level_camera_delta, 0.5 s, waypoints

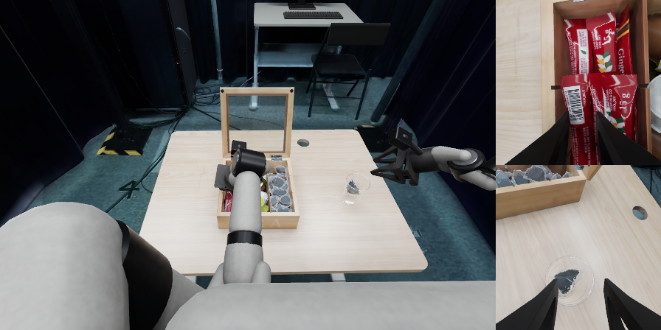R 347 480 460, -63 64 44, 40 -22 89, 39. L -55 582 485, -18 86 48, 98 22 -3, 23. Base. Camera 653, 0 72 70, 100 0 0

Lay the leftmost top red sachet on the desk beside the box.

R500500500500500500501 L498507498499499500499 B500500500
